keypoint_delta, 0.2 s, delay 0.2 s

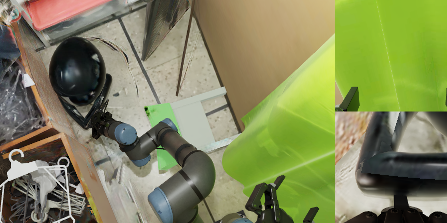R -313 1775 349, -53 79 30, 50 1 86, 0. L 268 866 27, 61 33 72, 72 15 -67, 88. Camera 1808, 0 98 22, 100 0 0

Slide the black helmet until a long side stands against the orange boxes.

R496500499502500504498500496 L500500500
